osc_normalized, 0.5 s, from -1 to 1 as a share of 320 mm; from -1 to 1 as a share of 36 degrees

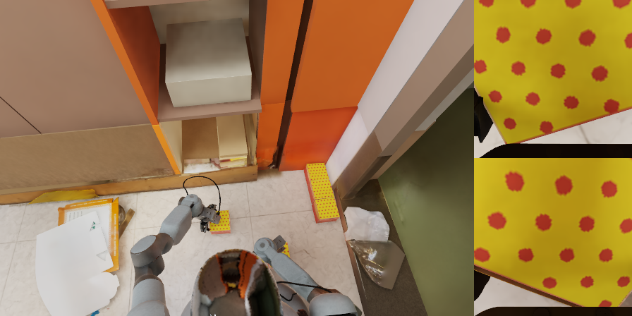R 261 -172 28, -2 -17 -98, -85 -52 11, 92. L 496 107 27, 2 -23 -97, -89 44 -13, 92. Camera 43 -9 1541, 48 -3 -88, -10 -99 -2

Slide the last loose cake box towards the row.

[0.075, -0.343, 0.000, -0.011, -0.183, 0.208, -1.00, -0.226, -0.096, 0.000, -0.150, 0.207, 0.560, -1.00]
